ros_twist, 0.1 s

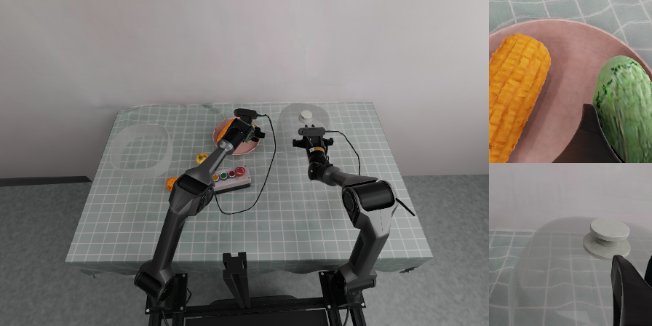R 510 -225 143, 99 -2 -15, -1 -100 1, 17. L 548 -1 79, 58 -15 -80, -26 -97 -1, 42. Camera -107 10 884, 54 1 -84, -2 -100 -2

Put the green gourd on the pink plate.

right_twist: {linear: {x: 0.000, y: 0.000, z: 0.000}, angular: {x: 0.00, y: 0.00, z: 0.00}}
right_gripper: {position: 0.018}
left_twist: {linear: {x: -0.003, y: -0.004, z: -0.030}, angular: {x: 0.00, y: 0.00, z: 0.00}}
left_gripper: {position: 0.000}
